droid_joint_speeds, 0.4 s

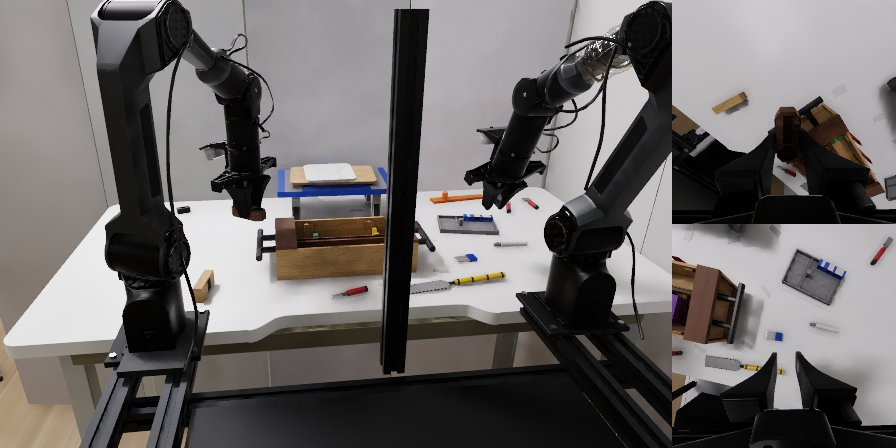R joints 8 67 -33 1 40 -8, 229 -270 132, 32 8 -94, 26 -97 0, 22. L joints -24 94 -59 0 58 -78, 267 192 124, 1 0 -100, 81 -59 1, 27. Camera -617 126 475, 91 -10 -40, -11 -99 0

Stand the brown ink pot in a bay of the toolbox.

[0.00, 0.00, 0.00, 0.00, 0.00, 0.00, 0.78, -0.28, 0.16, -0.22, 0.00, 0.06, 0.44, 1.00]
